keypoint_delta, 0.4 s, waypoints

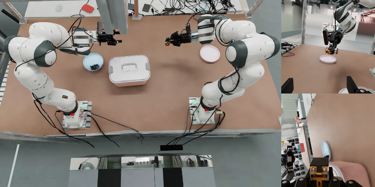R 219 1005 800, -91 39 13, 36 91 -19, 29. L -142 949 790, 98 14 13, 15 -14 -98, 89. Camera 1259, 0 94 33, 100 0 0

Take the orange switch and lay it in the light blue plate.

R405512515498467471467417487 L585524517489483471517453476
